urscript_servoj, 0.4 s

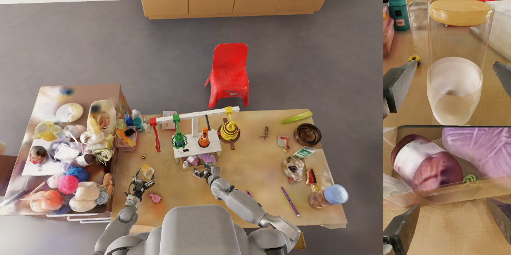R joints -52 60 -19 91 65 -19 29, 469 -50 34, 60 31 -74, 16 -95 -27, 80. L joints 76 -48 -1 -82 -33 -27 -4, 452 276 87, 93 -26 -25, -27 -96 0, 85. Camera 32 10 1451, 46 -1 -89, -4 -100 -1
servoj([-0.9042, 1.0443, -0.3357, 1.5818, 1.1281, -0.3325, 0.5074]) # right
rq_move(25) # right
servoj([1.3343, -0.8431, -0.0248, -1.4323, -0.5739, -0.4778, -0.0739]) # left
rq_move(9) # left

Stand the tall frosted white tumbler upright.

servoj([-0.8276, 1.0890, -0.3300, 1.4964, 1.1381, -0.3625, 0.4832]) # right
rq_move(23) # right
servoj([1.3355, -0.8435, -0.0262, -1.4323, -0.5735, -0.4770, -0.0737]) # left
rq_move(7) # left
